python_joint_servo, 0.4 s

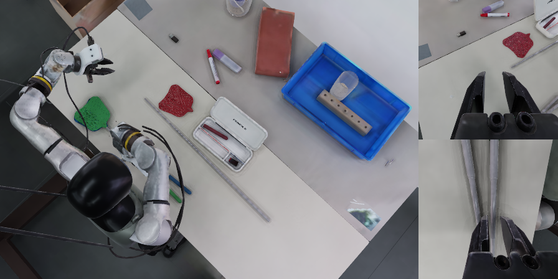R joints -109 22 101 35 -57 -76 12, 137 82 19, -2 -16 -99, -100 7 1, 16. L joints -6 104 -25 17 -78 4 -51, 289 321 156, 63 -43 -65, -56 -83 0, 22. Camera 65 -269 1431, 19 16 -97, 65 -76 1
right.servo_j([-1.909, 0.383, 1.763, 0.606, -0.996, -1.323, 0.208])
right.gripper.move(0.016)
left.servo_j([-0.111, 1.816, -0.428, 0.298, -1.365, 0.078, -0.893])
left.gripper.move(0.022)

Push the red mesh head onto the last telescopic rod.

right.servo_j([-2.030, 0.289, 1.739, 0.607, -0.734, -1.375, 0.310])
right.gripper.move(0.015)
left.gripper.move(0.024)
